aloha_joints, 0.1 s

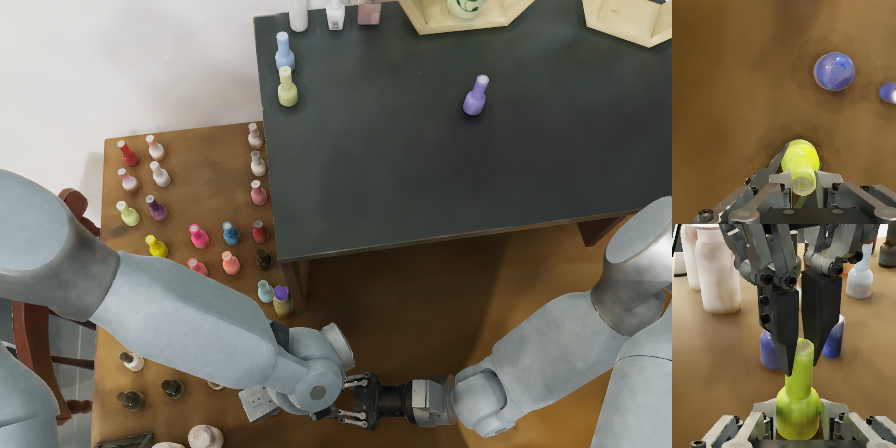R joints -166 -54 50 112 47 32 25, 234 -1 21, 19 87 -46, 98 -22 0, 29. L joints -36 -81 101 -122 44 -34 40, 234 2 62, 0 0 -100, 94 34 0, 16. Camera 114 -19 995, 42 -6 -91, -14 -99 0
[-0.625, -1.409, 1.766, -2.123, 0.761, -0.590, 0.691, 0.16, -2.900, -0.938, 0.879, 1.959, 0.821, 0.558, 0.428, 0.28]

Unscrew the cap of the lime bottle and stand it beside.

[-0.599, -1.397, 1.742, -2.120, 0.428, -0.307, 0.874, 0.00, -2.899, -0.939, 0.878, 1.961, 0.826, 0.551, 0.431, 0.00]
